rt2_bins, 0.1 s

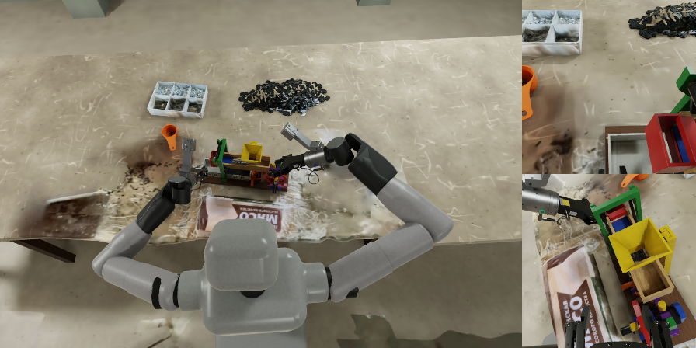R 419 -91 196, 17 74 -65, 85 -45 -29, 63. L 505 207 70, 70 -11 -71, -16 -99 0, 18. Camera -122 -22 1145, 48 -1 -88, -5 -100 -1

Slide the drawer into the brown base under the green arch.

0 128 128 128 128 128 128 25 128 129 129 128 125 128 206
